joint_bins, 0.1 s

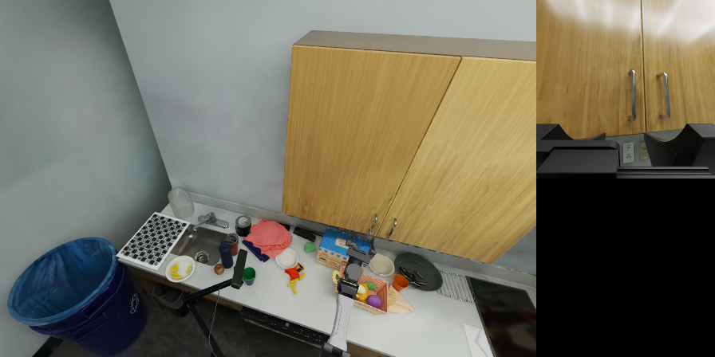R joints -6 126 136 19 7 -4, 635 -84 505, 86 -20 48, -23 -97 0, 73. Camera -135 145 1399, 74 23 -63, 30 -95 1

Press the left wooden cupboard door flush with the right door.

128 131 134 126 128 128 255
